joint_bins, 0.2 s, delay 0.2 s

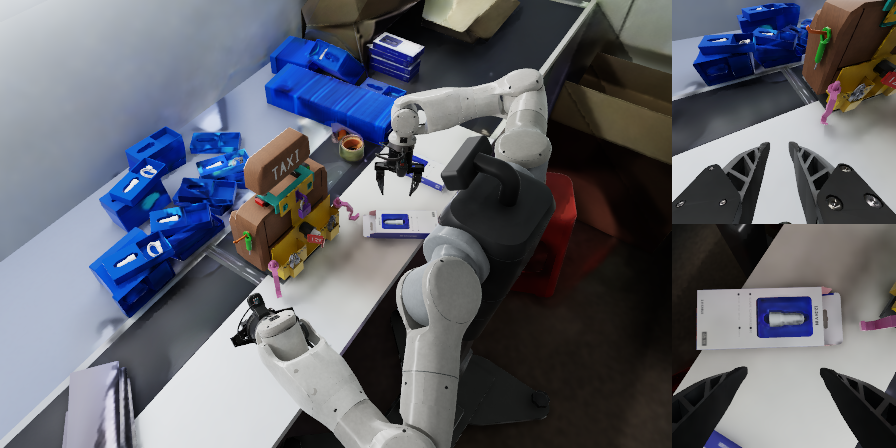R joints 171 16 170 -102 6 -7 72, 329 -297 84, -13 21 -97, 86 51 -1, 82. L joints -33 28 45 -127 -60 40 -12, 368 325 165, 65 -29 -71, -42 -91 -1, 22. Camera -124 705 1227, 36 -53 -77, -83 -56 0

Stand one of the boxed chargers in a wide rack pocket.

127 129 128 154 133 137 122 254 128 128 128 128 128 128 128 70
